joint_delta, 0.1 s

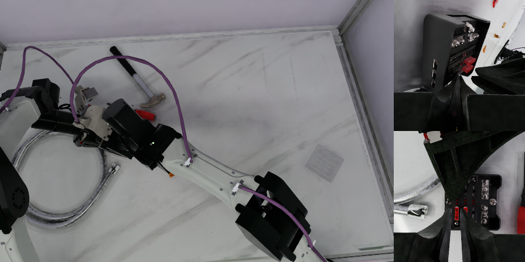R joints 48 137 113 -19 -13 -13, 381 176 58, 30 69 -66, 92 -39 1, 13. L joints 4 138 104 -68 55 13, 393 203 34, -5 -82 -57, -1 -57 82, 0. Camera 142 -10 763, 34 -4 -94, -8 -100 1

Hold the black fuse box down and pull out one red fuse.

R500516505495501501499 L500504507507475510500
